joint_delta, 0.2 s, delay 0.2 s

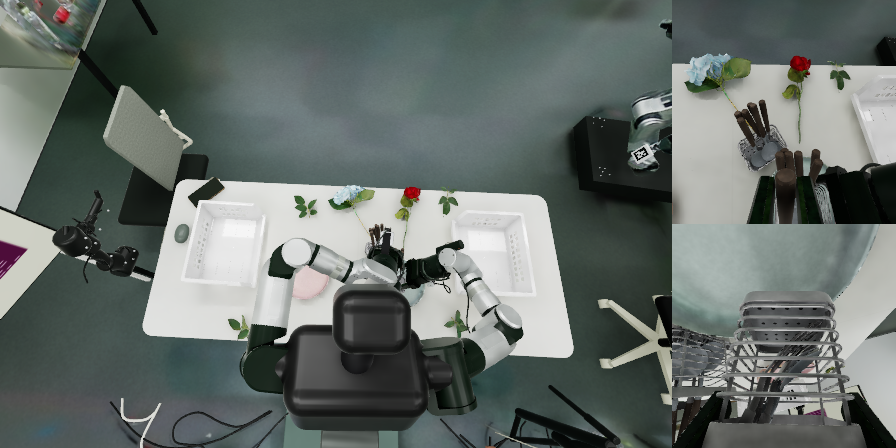R joints -34 -57 33 -78 -105 66 14, 305 -215 141, -9 66 -75, -96 15 25, 78. L joints -111 21 -89 -106 38 80 -28, 359 -134 326, 66 -25 -71, -18 -97 18, 13. Camera 49 44 1434, 35 0 -94, 1 -100 0

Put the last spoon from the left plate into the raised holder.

R500500500500500500500459 L529468469595347343582487
